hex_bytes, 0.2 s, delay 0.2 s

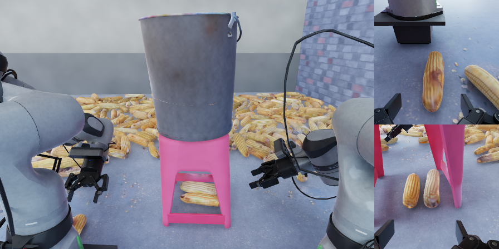R 246 514 826, -81 53 25, 30 1 95, 88. L -364 543 723, -4 53 -85, -100 0 4, 88. Camera 617, 0 33 94, 100 0 0

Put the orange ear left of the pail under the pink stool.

7FF7FC8048008008000007B67FF8B7800800800000
